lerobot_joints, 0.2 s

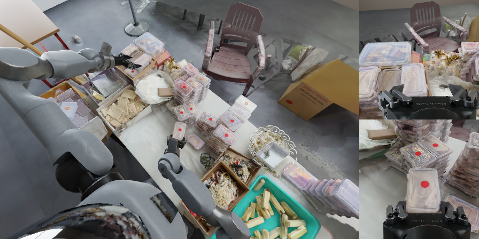R joints -36 86 -59 96 71 -27 65, 352 232 116, 58 40 -71, 56 -83 0, 64. L joints 55 15 30 -74 -102 -5 26, 464 721 281, 79 2 -61, 2 -100 -1, 91. Camera 131 -9 1067, 29 30 -91, 72 -69 0
{"right_j1.pos": -36.0, "right_j2.pos": 85.6, "right_j3.pos": -59.0, "right_j4.pos": 96.4, "right_j5.pos": 70.9, "right_j6.pos": -27.1, "right_j7.pos": 65.0, "right_grip.pos": 63, "left_j1.pos": 55.3, "left_j2.pos": 14.5, "left_j3.pos": 30.3, "left_j4.pos": -73.8, "left_j5.pos": -102.2, "left_j6.pos": -4.5, "left_j7.pos": 25.5, "left_grip.pos": 90}

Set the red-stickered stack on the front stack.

{"right_j1.pos": -31.0, "right_j2.pos": 81.6, "right_j3.pos": -61.9, "right_j4.pos": 99.5, "right_j5.pos": 72.7, "right_j6.pos": -28.1, "right_j7.pos": 59.4, "right_grip.pos": 51, "left_j1.pos": 55.6, "left_j2.pos": 17.5, "left_j3.pos": 33.2, "left_j4.pos": -79.1, "left_j5.pos": -101.8, "left_j6.pos": -8.3, "left_j7.pos": 26.6, "left_grip.pos": 90}
